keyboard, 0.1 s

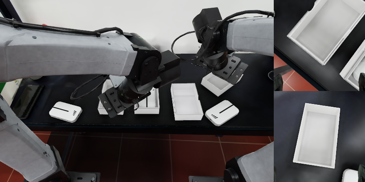R 258 400 426, 46 77 43, 70 -1 -72, 97. L -66 415 318, -33 85 40, 80 3 60, 86. Camera 519, -3 76 65, 100 4 0

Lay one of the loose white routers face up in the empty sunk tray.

R> f4 w3 i1 e1 L> a9 q2 x1
